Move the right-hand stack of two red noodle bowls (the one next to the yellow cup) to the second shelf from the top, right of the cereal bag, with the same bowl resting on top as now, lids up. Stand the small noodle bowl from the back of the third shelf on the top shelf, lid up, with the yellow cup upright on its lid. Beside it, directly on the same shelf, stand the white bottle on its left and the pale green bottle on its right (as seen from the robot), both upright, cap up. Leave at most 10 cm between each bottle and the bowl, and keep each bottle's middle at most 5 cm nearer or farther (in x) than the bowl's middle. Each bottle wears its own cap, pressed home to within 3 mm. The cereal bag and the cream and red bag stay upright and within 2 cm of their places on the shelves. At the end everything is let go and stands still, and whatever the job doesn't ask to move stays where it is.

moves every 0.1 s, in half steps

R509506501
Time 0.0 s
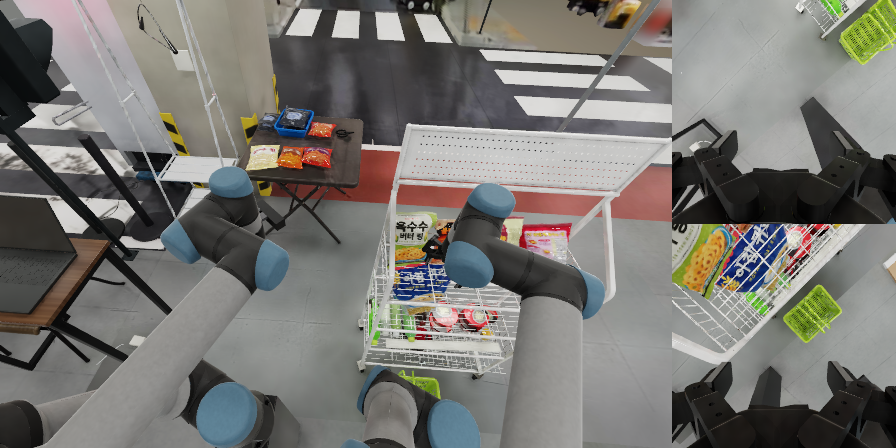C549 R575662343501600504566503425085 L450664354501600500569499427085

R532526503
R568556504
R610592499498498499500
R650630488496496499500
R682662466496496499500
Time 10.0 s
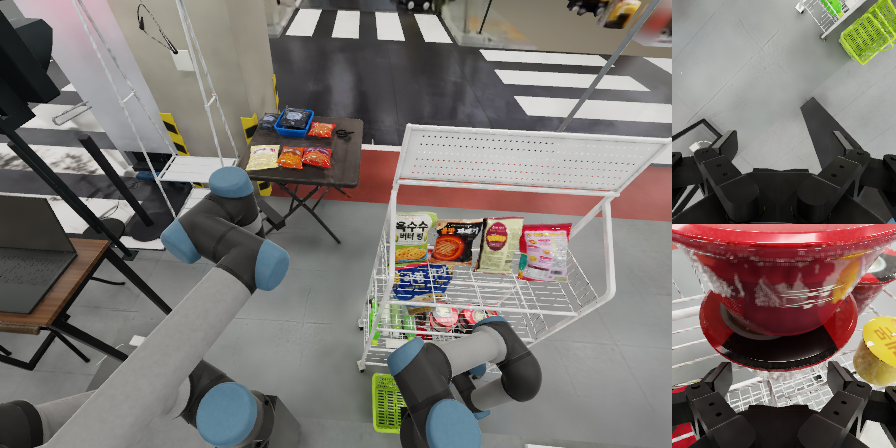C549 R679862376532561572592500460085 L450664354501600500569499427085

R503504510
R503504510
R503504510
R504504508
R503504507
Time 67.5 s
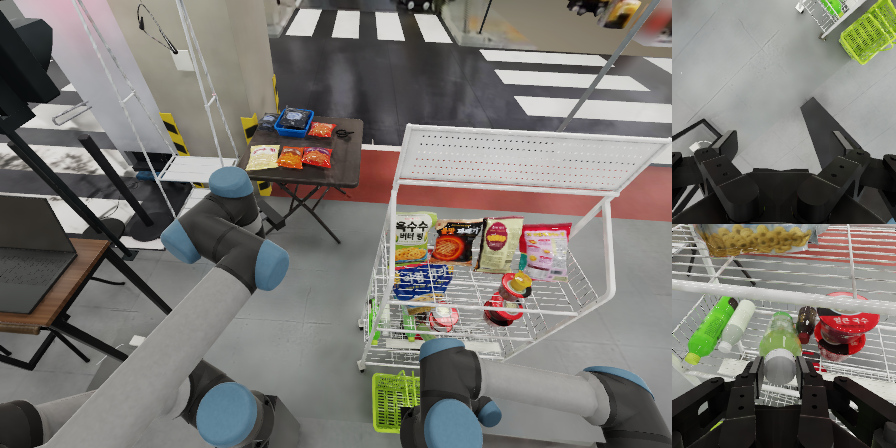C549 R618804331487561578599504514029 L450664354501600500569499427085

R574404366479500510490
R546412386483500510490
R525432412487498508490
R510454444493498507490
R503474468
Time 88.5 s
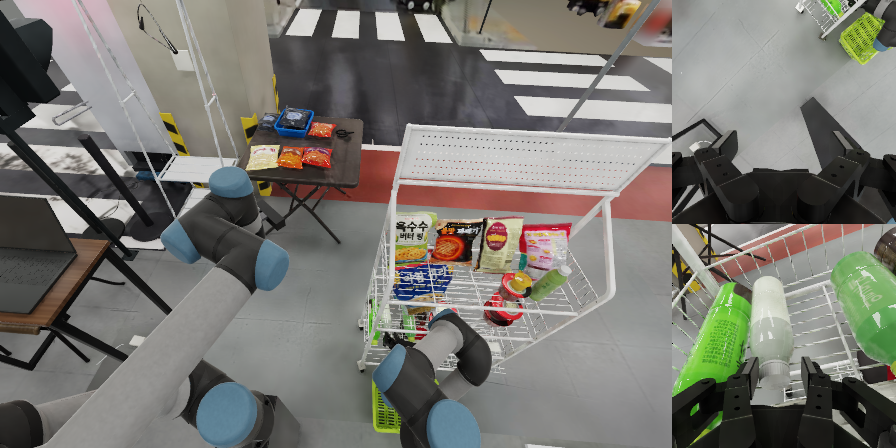C549 R578854371490551585594534491039 L450664354501600500569499427085

R491504499500488497500
R490504498500486497500
R490504498500486497500
R491504499500488497500
R493504500501492496500
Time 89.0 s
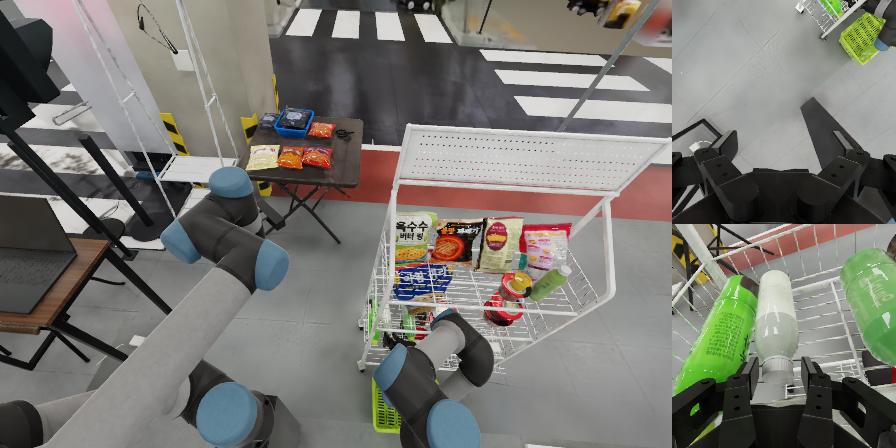C549 R576855371485552584594533496039 L450664354501600500569499427085

R493504500501494496500
R496506499
R496506499
R494508498
R491508499500498497500
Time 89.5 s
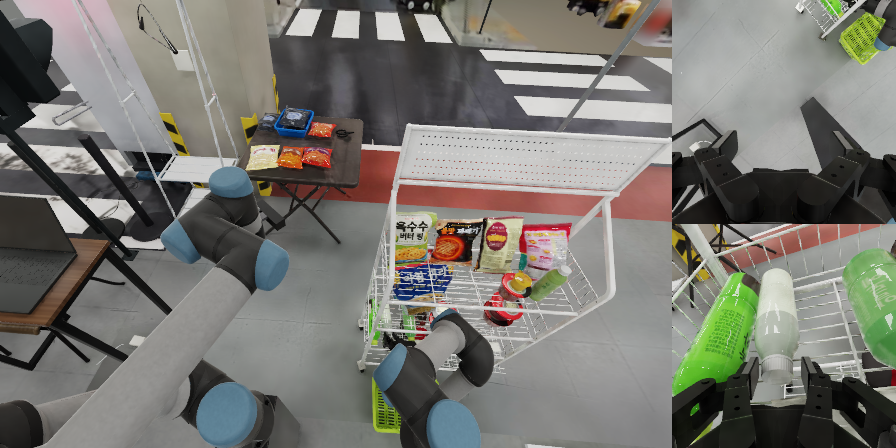C549 R576856371485552584595531498039 L450664354501600500569499427085

R491510499
R491510499501500496500
R492508497
R492506497
R492504497
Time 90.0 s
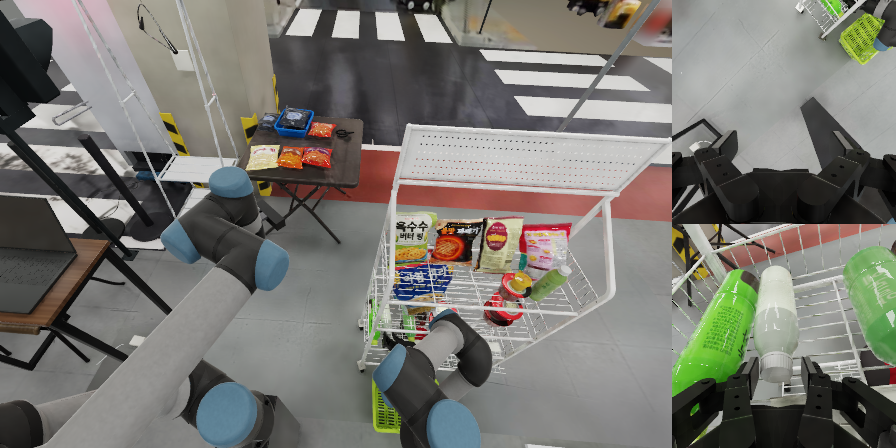C549 R576857371486552584596529498039 L450664354501600500569499427085

R492504497
R492502497
R494502498
R496502499
hold
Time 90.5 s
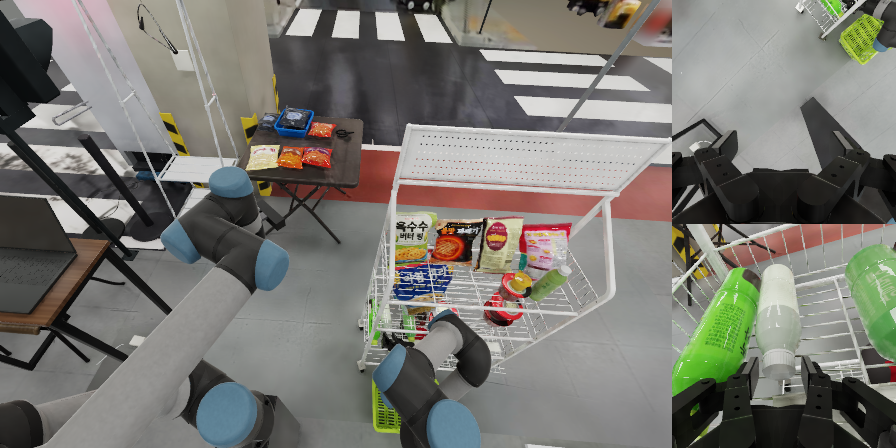C549 R575857370486552584596529498039 L450664354501600500569499427085

hold
hold
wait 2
R500498500500500500478
R500498500500500500478
R500498500500500500478
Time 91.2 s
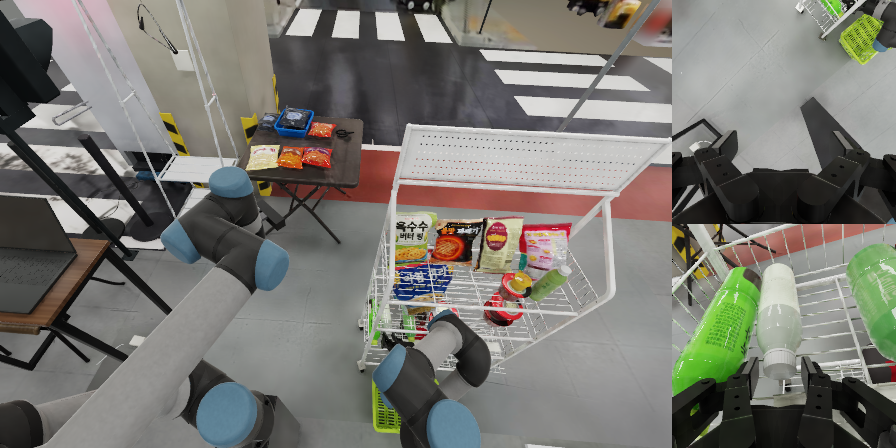C549 R575857370486552584596529498036 L450664354501600500569499427085

hold
R502500501500500500484
R502500501500500500487
R502500501500500500487
R502500501500500500487
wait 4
R500488497501498496490
R500476493502496490490
R501466491503496485490
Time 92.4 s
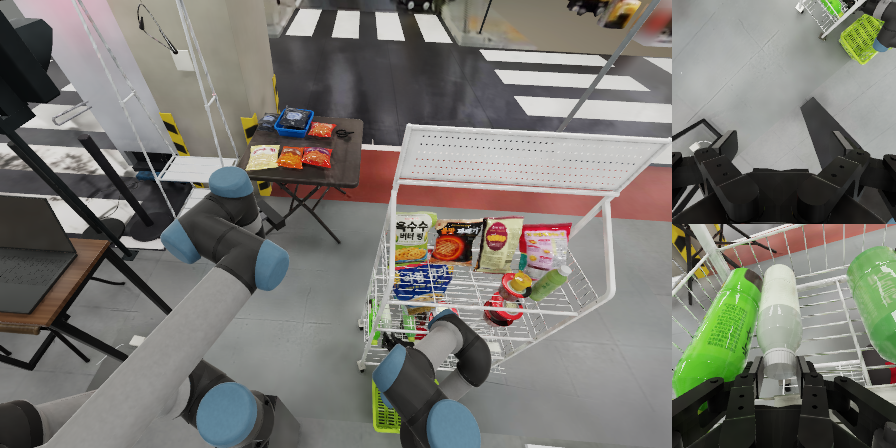C549 R575856370486552584596528499030 L450664354501600500569499427085

R504458488505496482490
R504454488505496479490
R503452485506496477490
R502456487507496480490
R502456487507496480490
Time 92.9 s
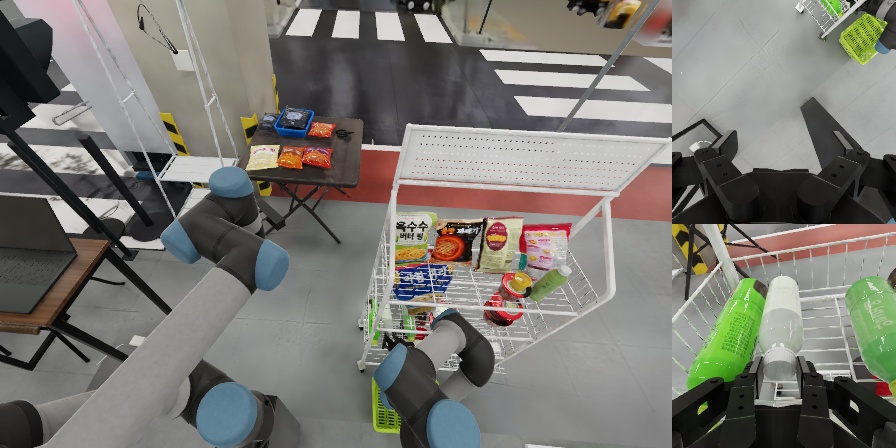C549 R575851369489552585598519501030 L450664354501600500569499427085

R502456487505494482490
R503454485505494482490
R503452485507494480490
R502456487504496483490
R503456485506496485490
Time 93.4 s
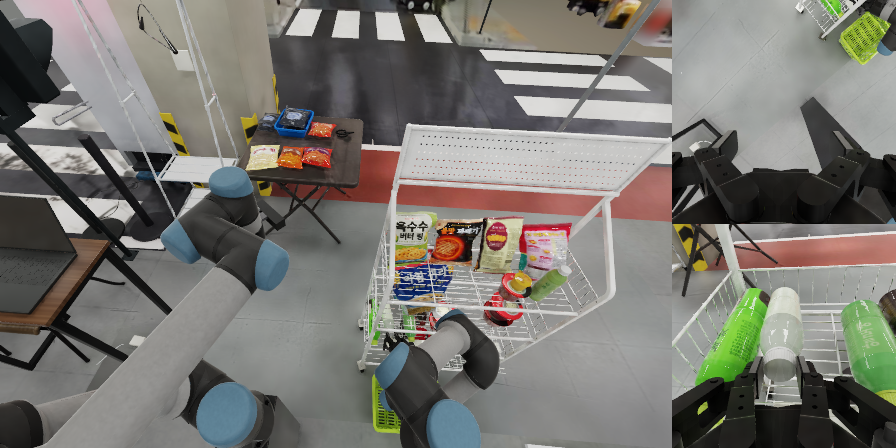C549 R576844366492550586600509505030 L450664354501600500569499427085

R504456483504494488490
R505456482504494488490
R508454481504494488490
R507460483504494491490
R507460483503494492490
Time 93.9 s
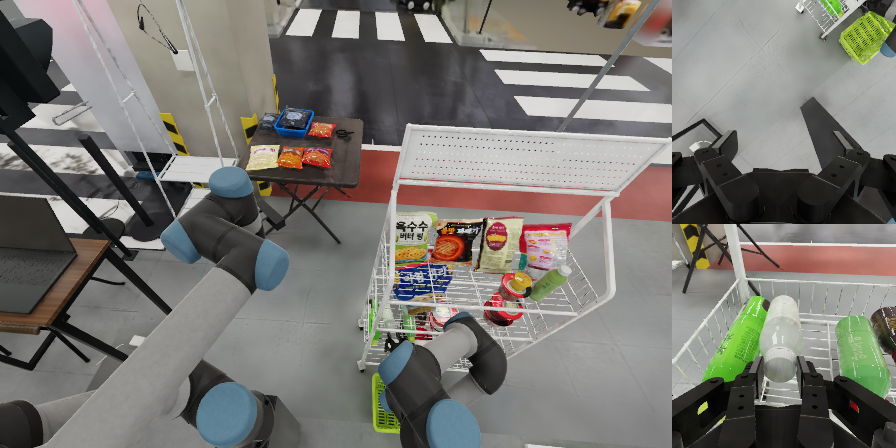C549 R577838364492549587600503508030 L450664354501600500569499427085

R508460481503494495490
R509458480502494497490
R510456478502494497490
R509462480501494498490
R509462480501494498490
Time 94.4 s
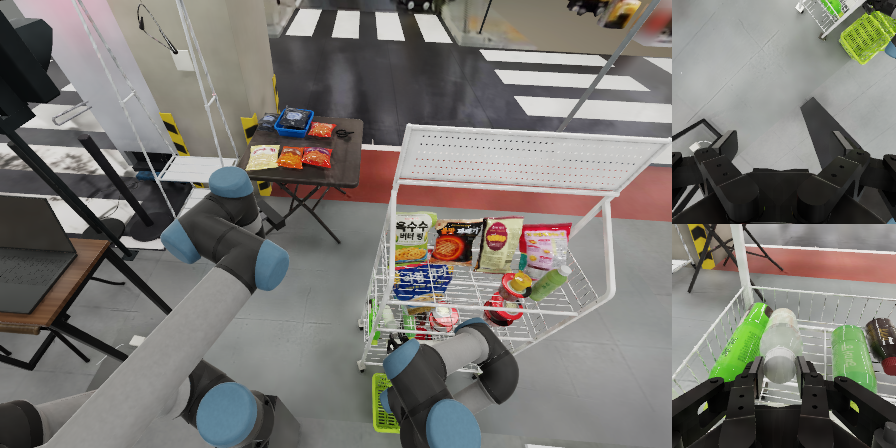C549 R578832361490549587599501511030 L450664354501600500569499427085

R509462480501494498490
R510460478501492498490
R512458476500492500490
R510456475500492500490
R511456474500492500490
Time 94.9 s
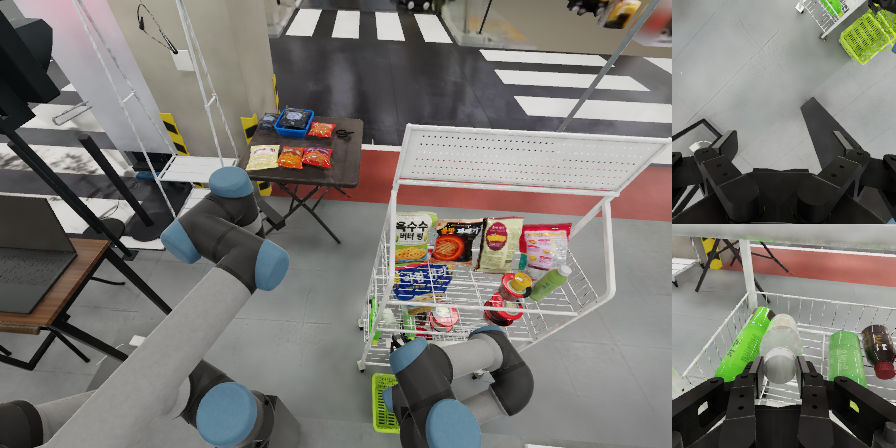C549 R579826357487549586599500515030 L450664354501600500569499427085

R509462480
R509462480
R509462480502494501490
R510460478502494501490
R510458475502492501490
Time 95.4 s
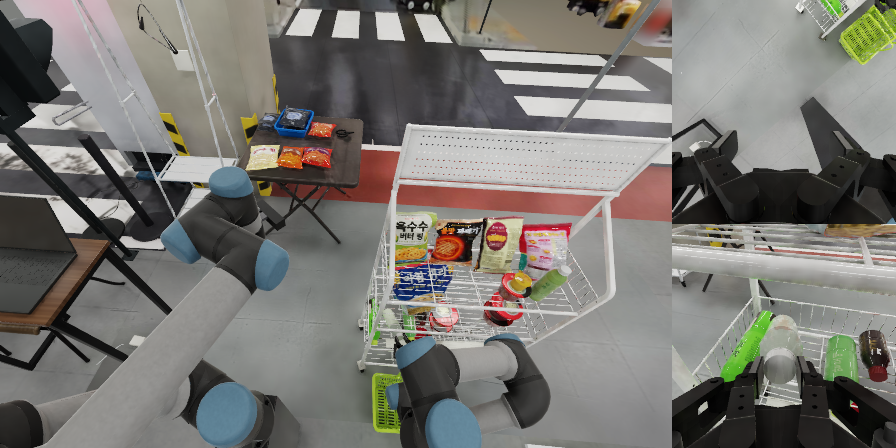C549 R581821354484549586598500519030 L450664354501600500569499427085

R510456475502492501490
R509458477502494501490
R509458477500494500490
R510458475500494500490
R509466480
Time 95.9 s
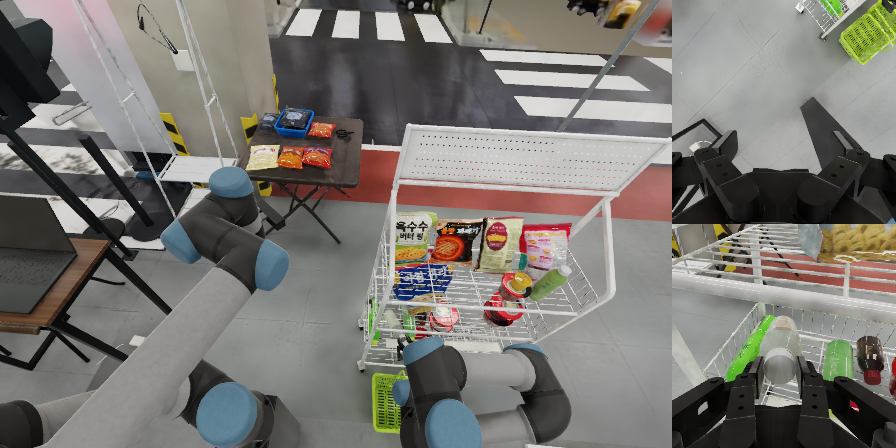C549 R582815351480549585597500522030 L450664354501600500569499427085

R508476486
R504484491
R502492497
R501496498
hold
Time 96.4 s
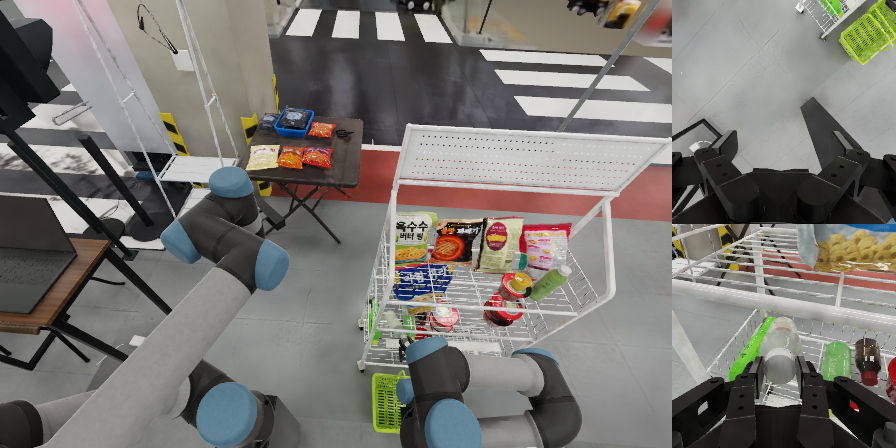C549 R583813349479549585597500524030 L450664354501600500569499427085

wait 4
R510500497
R534498490496502499490
R570496476491504499490
R613488457486506500490
R649478433478508500490
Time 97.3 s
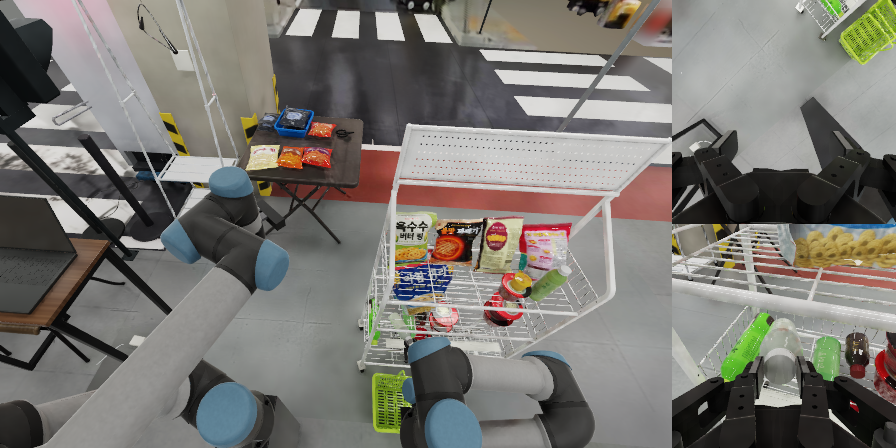C549 R590812347481551584598501522030 L450664354501600500569499427085

R676464406474510502490
R682446379471512504490
R678428354469512505490
R657410334467510509490
R628394324469510510490
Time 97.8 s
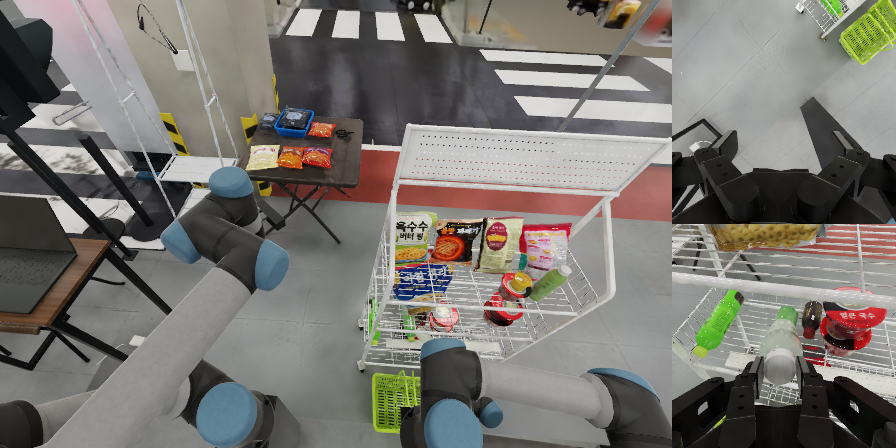C549 R617804329484563576599506516030 L450664354501600500569499427085

R593384321471508514490
R559380329475506514490
R528384344478504514490
R505394367482504515490
R491410394486502512490
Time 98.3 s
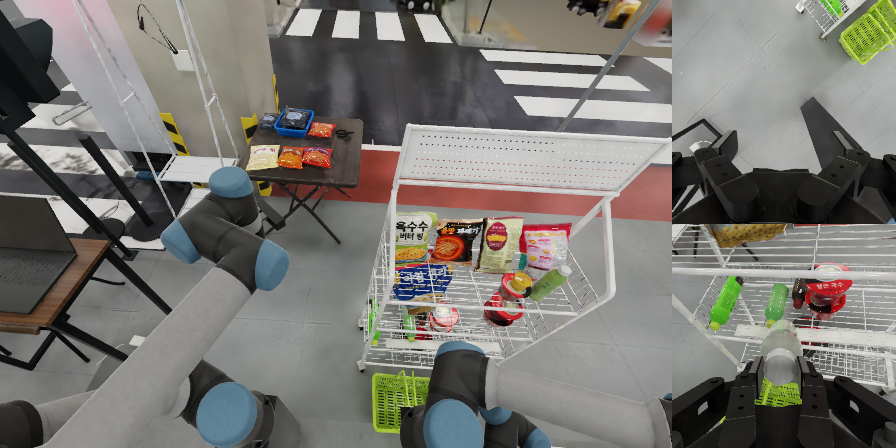C549 R627787304482571568598514511030 L450664354501600500569499427085

R487432425490502510490
R489456453494500505490
R492474473
R495488487
R497494493
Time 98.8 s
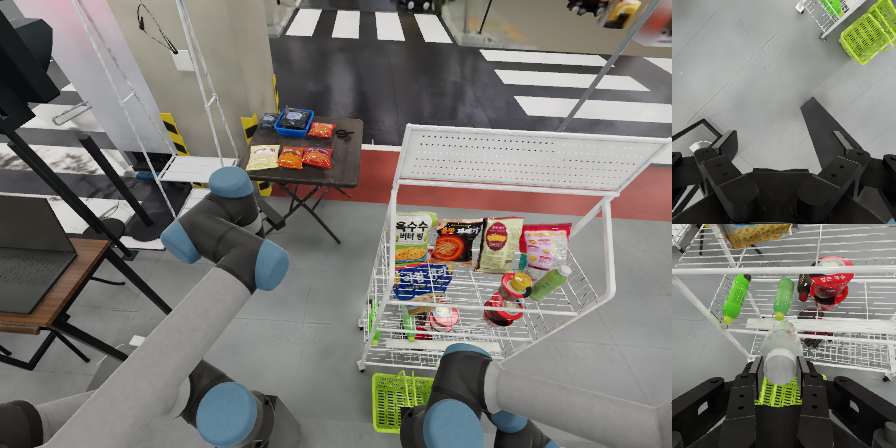C549 R625780297480573565598518510030 L450664354501600500569499427085

hold
hold
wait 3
R503500500
R511500495496500502490
R521496490491500506490
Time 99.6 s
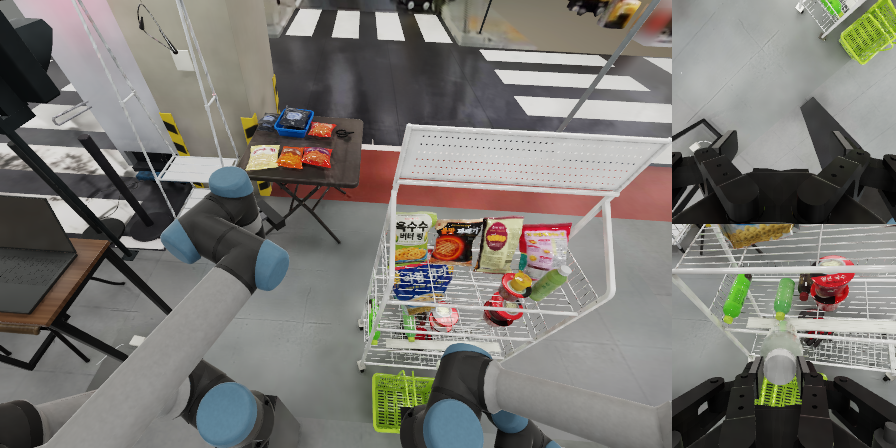C549 R625780296480573565598518510030 L450664354501600500569499427085

R536490486483500510490
R553482483476502513490
R572468484470502515490
R590450487464504514490
R606426496459506513490
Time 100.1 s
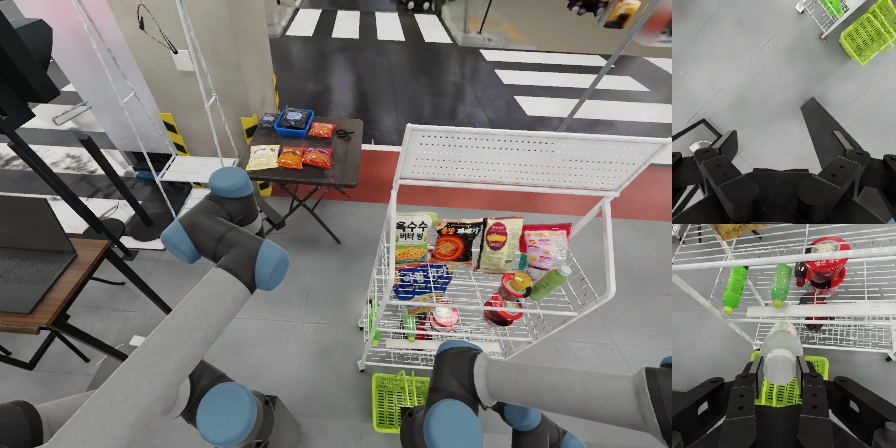C549 R632777294476578557597525507030 L450664354501600500569499427085

R617398511453508511490
R624366528451510507490
R624334550449514503490
R615300573450518499490
R597270595450520494490
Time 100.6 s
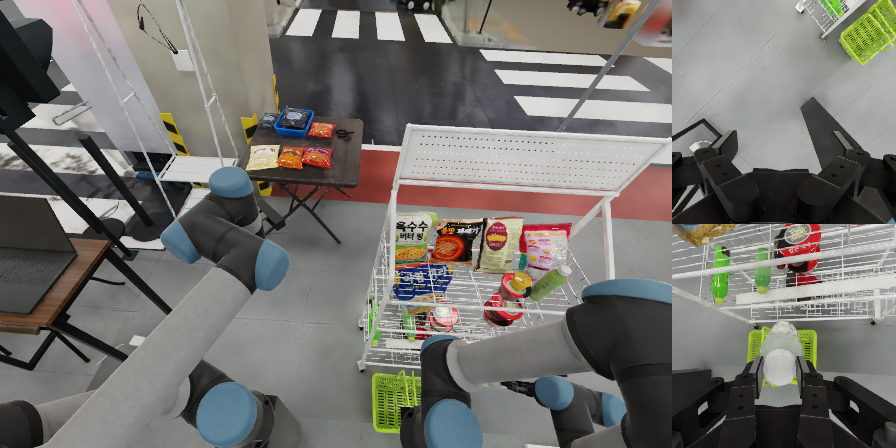C549 R651757298474590536595530494030 L450664354501600500569499427085

R567312579463516494490
R546294591466518489490
R522276601467520484490
R500248612469524481490
R492296592475520483490
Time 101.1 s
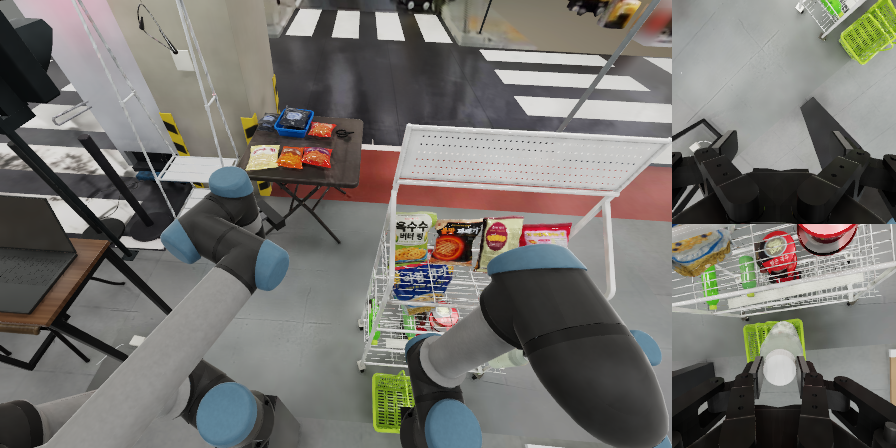C549 R658728310481596521595524480030 L450664354501600500569499427085

R469282593479522481490
R448278588483522479490
R426266588484524477490
R436316567489518480490
R424320559491518481490
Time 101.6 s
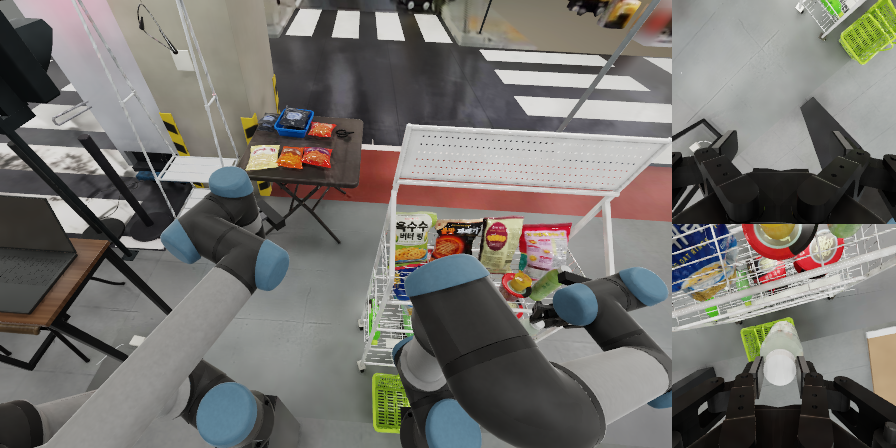C549 R651693324493599512594510466030 L450664354501600500569499427085

R418334548494516481490
R415342541495516482490
R421362533497514483490
R438394522499512487490
R458428515500508490490
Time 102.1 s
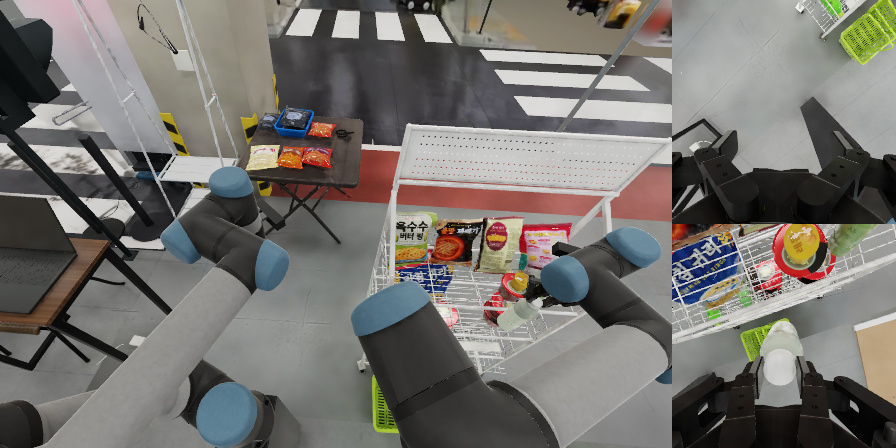C549 R640673329502600510591502459030 L450664354501600500569499427085

R476456510499504494490
R488474506
R495486504
R499490504
R500494503
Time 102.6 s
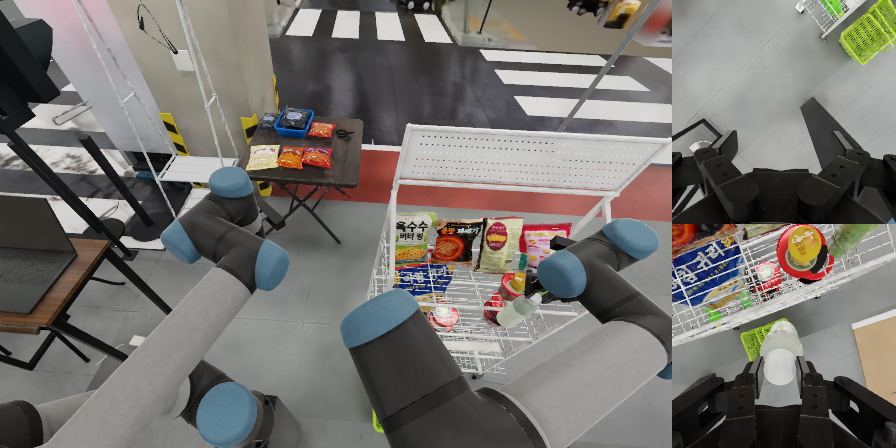C549 R637668330504600509591500458030 L450664354501600500569499427085

R500494503
R500496503
hold
hold
hold
